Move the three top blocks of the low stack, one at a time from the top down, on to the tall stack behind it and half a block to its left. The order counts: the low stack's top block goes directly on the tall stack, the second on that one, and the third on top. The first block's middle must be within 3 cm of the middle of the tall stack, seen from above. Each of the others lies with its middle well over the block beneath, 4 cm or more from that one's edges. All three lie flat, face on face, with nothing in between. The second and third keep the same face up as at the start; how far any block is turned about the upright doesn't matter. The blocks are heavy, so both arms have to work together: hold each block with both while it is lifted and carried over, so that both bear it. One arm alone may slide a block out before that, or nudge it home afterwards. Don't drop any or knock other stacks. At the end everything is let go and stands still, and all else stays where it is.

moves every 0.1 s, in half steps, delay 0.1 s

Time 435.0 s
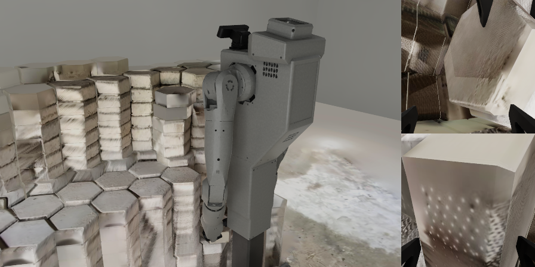C520 R544821705425558532446419522090e596683671 L519799681508544589541580457089e524681578

R501506498
R501506498
R501506498
R503506500
R503506500
R503506500
R503506500
R503506500
R503506500
R503506500
R503500497497500495500
R503494497495500491500
R504490495495500488500e633500484
R511486496493500486500e613496490
R510490501496500492500e562496495
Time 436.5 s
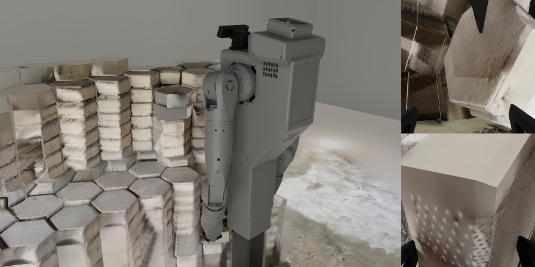C520 R542821705428562531443422524091e607683670 L519799681508544589541580457089e524681578

R503494505
R505506504
R499504502
R499502502
